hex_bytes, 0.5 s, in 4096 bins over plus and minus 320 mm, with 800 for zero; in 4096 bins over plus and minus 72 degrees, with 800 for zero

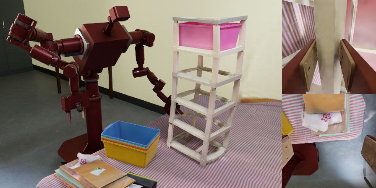R -346 603 1273, -1 100 2, -74 0 -67, 74. L 289 789 1728, 60 41 -68, 27 -91 -31, 22. Camera 1000, 0 34 94, 100 0 0

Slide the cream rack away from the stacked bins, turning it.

8008008008008008000007AF84088D7FA8407DEFFF
